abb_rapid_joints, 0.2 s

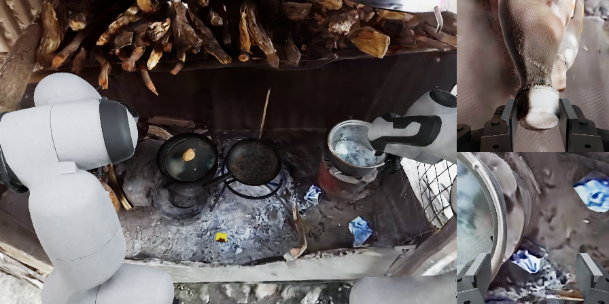R joints -11 -5 -2 -142 4 146 28, 495 -420 356, 17 0 -98, -98 0 -17, 60. L joints -1 14 25 -133 50 135 0, 423 605 279, -23 59 -78, -90 -44 -7, 29. Camera -123 55 1099, 64 5 -76, 8 -100 0
T_ROB_R: MoveAbsJ [-11.3,-4.9,-2.4,-141.6,4.1,146.3,28.1], vmax, fine, tool0;
T_ROB_R: g_MoveTo 60.2;
T_ROB_L: MoveAbsJ [-1.3,14.2,24.8,-133.1,50.5,134.6,0.2], vmax, fine, tool0;
T_ROB_L: g_MoveTo 29.3;

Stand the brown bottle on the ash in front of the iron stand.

T_ROB_R: g_MoveTo 60.3;
T_ROB_L: MoveAbsJ [-3.9,7.1,25.0,-139.6,54.3,133.5,-2.0], vmax, fine, tool0;
T_ROB_L: g_MoveTo 0.0;
